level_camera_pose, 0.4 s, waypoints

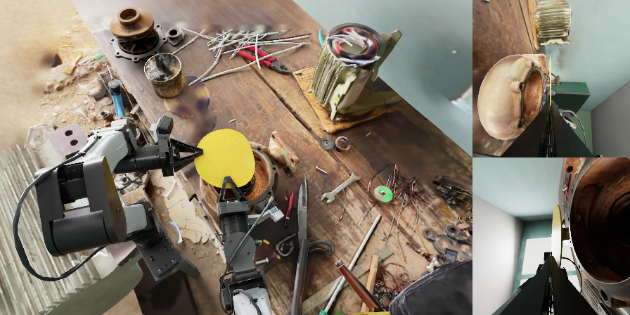R -18 650 258, -14 2 99, -7 100 -3, 0. L -95 652 336, 97 13 19, 13 -99 2, 4. Camera 803, 0 90 44, 100 0 0
R495662314486502599493600497000 L476663334597513519513401502004

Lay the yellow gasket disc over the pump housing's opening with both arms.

R496665312487502599494600497013 L478665333598511517511401503000
